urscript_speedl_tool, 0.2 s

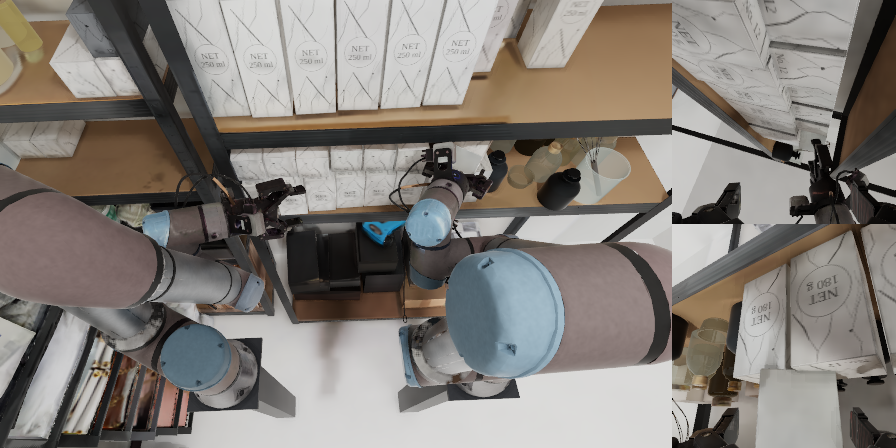R 294 709 573, 46 41 79, -86 0 51, 88. L -85 696 452, 90 25 36, 15 -94 30, 88. Camera 876, -1 86 50, 100 2 0

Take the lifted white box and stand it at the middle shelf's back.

speedl(in_tool([0.011, 0.006, 0.009, -0.04, -0.25, -0.03]), a=5) # right
rq_move(0) # right
speedl(in_tool([0.000, 0.000, 0.000, 0.00, 0.00, 0.00]), a=5) # left
rq_move(0) # left
